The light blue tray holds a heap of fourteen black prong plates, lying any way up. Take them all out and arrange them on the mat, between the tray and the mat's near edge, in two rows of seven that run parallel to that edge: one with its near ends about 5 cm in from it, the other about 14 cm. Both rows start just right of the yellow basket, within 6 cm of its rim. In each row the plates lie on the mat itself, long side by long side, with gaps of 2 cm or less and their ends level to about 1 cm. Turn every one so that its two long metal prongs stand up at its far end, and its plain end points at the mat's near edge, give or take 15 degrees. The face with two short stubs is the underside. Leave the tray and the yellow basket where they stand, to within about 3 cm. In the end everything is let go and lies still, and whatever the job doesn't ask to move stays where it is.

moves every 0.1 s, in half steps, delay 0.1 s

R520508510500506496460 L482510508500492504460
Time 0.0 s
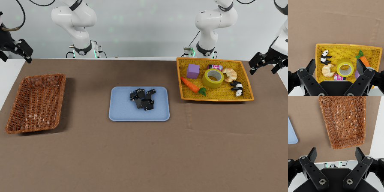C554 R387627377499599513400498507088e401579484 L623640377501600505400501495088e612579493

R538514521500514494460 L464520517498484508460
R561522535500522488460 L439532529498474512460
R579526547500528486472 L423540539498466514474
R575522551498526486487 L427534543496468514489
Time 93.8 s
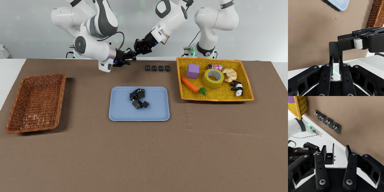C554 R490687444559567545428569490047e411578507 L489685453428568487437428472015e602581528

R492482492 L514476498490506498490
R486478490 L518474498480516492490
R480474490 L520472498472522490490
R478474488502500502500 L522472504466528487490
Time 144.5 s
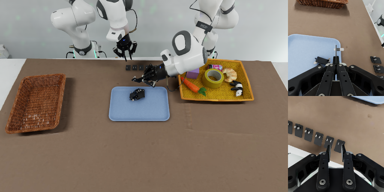C554 R483690450518598494407515467028e399585540 L498687408420559510497480598002e600581486

R492466526498472482500 L513480556542466513498
R494468526498472482500 L513480554542468511498
R494466526498472480500 L511482554542468511498
R494466526498472480500 L511482554544470511498
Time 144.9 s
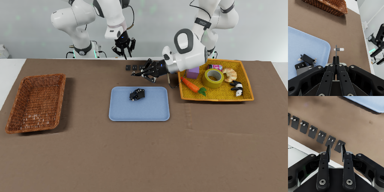C554 R483686450524597494412519456028e395586541 L497684416415551512486456589002e600580490

R494466526498472480500 L509482554544470511498
R494468528498472480500 L509482554544472511498
R496468528498472480500 L507484554546472509498
R496468528496472480500e451528533 L507484556546472509498
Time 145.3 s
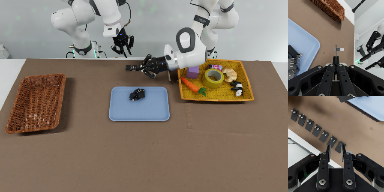C554 R483682449529595495418522447028e391587541 L495682422411543513480436575002e600579494

R496468528496472480500e453528531 L507484554546474509498
R496468528496472480500 L507484554546474509498
R496466528496472480500 L509484554546476509498
R497466530496472478500 L509484552548476509498
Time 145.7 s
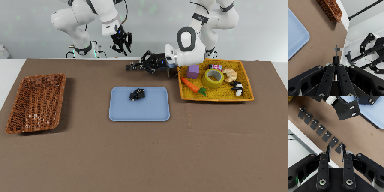C554 R483677448536593495427525436028e388588543 L493679431407534515478416550002e600579498

R499468530494472478500 L509484552548478509498
R499468530494472478500 L509484550548480509498
R499468530494472478500 L511484548548480509498
R499468530494472478500 L511484546548480509498
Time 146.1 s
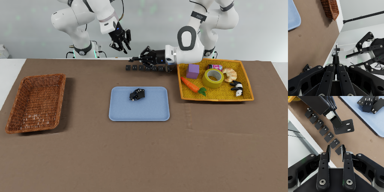C554 R483673448541591496437526427028e384589543 L492677439404525516479405523002e601579501

R499470530494474478500 L511484544546482509498
R499478532496478480500 L513488532532484507498
R499484534498482482500e466526523 L516490526528486504498
R499486534500484484500e470526523 L516490522526486504498
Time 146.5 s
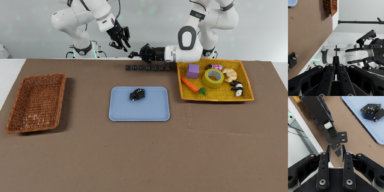C554 R483669447547588496445526421028e381590543 L491675445403516517483401499002e601578504

R497488532500486486500 L516490522524488504498
R496488528500488486500 L514490520522488502498
R496488526500486486500 L516492518520488502498
R496486526498486486500 L516490516518488502498
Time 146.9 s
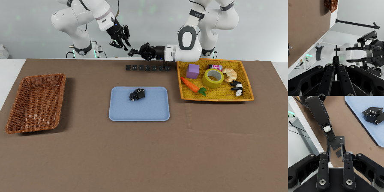C554 R484668448548587497448526418028e380591544 L490674448402512517485402486002e601578504

R498486528498486484500 L516490516518488502498
R497486530500486486500 L516492512514490502498
R497488532502488486500 L518494506508490500498
R499492532502490488500 L518496500502490500498
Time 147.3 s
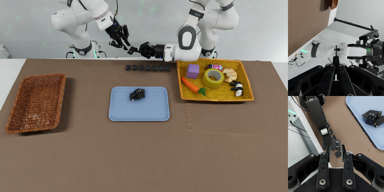C554 R483666447550586497452525416028e380591544 L490673451402508518487404475002e601578505

R499494532502492488500 L518498498500490500498
R501494534502492488500 L516498498498490500498
R501496534502492488500 L516498498498490498498
R498496528502494490500 L516498500496492498498
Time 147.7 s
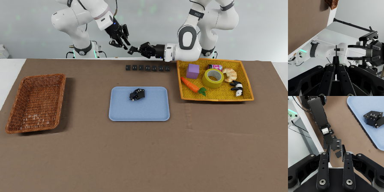C554 R483666447551586497453526416028e379592544 L490673451402508517488404473002e601578505

R496498520502496494500 L512498502496496498498
R498498510 L508500500
hold
L498504498
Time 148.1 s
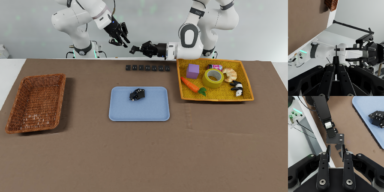C554 R483665451555584500456528415028e375594546 L492672452401508514489404475002e602578510

R502502496 L496504496
R502502496 L494504498
R502502496 L494504498
R502502496 L494504498
R502502496 L494502498
R502502496 L494502498
R502502496 L494502498
R502502496 L494502498
R506504496500502502540 L494502496
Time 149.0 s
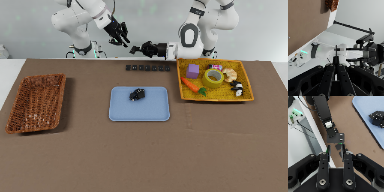C554 R483665452555584500457528415028e375595546 L492672452401509513488404475002e603578511

R508504498500502504540 L496502496
R516514496500504504540 L496504498
R524524496500506504536 L496504498
R528532492498506504523 L498504500
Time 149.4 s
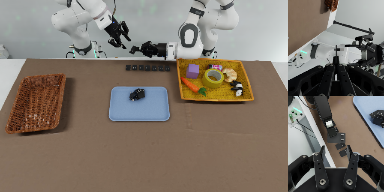C554 R483666452554584500457528414052e376594546 L492672451401509513488404474002e602578510

R530534491498508504511
R524528492498506502500
R522524494498506502500
R520520494e516488488
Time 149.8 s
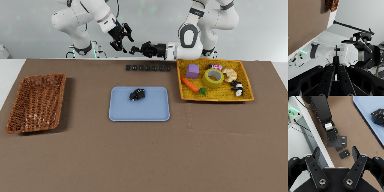C554 R486670452553585500455528415075e379591543 L492673451401508514488404473002e602578509

R520518496
R518518496
R516518494
R514520492
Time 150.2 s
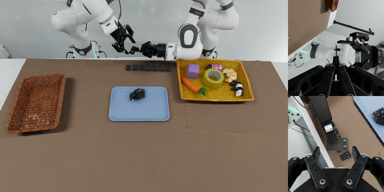C554 R488673452552585500454528416075e381590542 L492673451401508514488404474002e602578509

R512516492
R510512494
R508508496
R508504496
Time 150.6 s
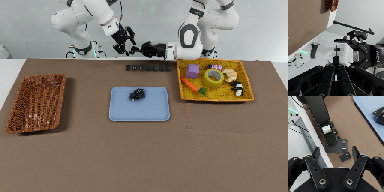C554 R489675451552585500453528416075e382588540 L492673451401508514488404474002e602578509

R508502498
R506502500
R502504500
hold
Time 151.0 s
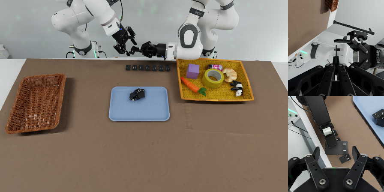C554 R490675451552585498453527416075e382588540 L492673451401508514488404474002e602578509

hold
hold
hold
hold
R500500500500500500460
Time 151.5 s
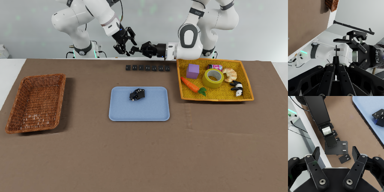C554 R490676451552585498453527416075e382588540 L492673451401508514488404474002e602578509

R500500500500500500460
R500500500500500500460
R500500500500500500460
R502498502500500500460
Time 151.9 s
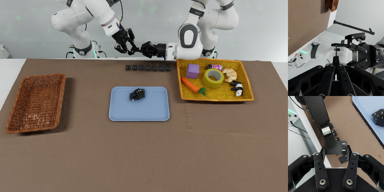C554 R490676451552585498453527416050e382588540 L492673451401509514488404474002e602578509

R502498500500500500460
R502498502500500500460
hold
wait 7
L502498500500500500516
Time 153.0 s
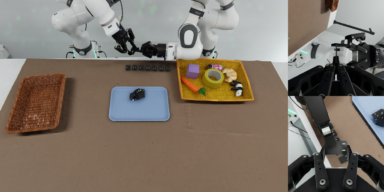C554 R490676451552585498453526416050e382588540 L492673451401509514488404474002e602578509

L502498500500500500516
L502498500500500500516
hold
R496496494 L498498504
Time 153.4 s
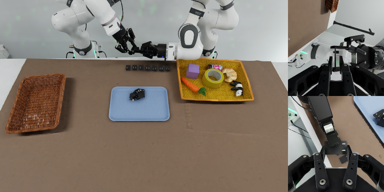C554 R491676452552585498454526415050e382588539 L492673451401509513488404474018e602578509

R496496494 L498498504
R496498494 L498498504
R496498494 L498500504
R496498494 L500500504
R496498494
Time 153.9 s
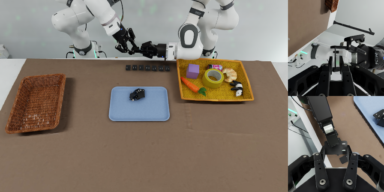C554 R491676452552585498454526415050e382588539 L492673451401509513488404475018e602578509

R496500496
R496500496 L522498500
L544496497
L572494487500498490500
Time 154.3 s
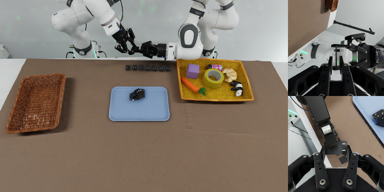C554 R490676451553585498453527416050e382588539 L492673451401509514488404475018e602578510

L592492480498496482500
L600488474498496472500
L603486470497494466500
L593488470495494466500
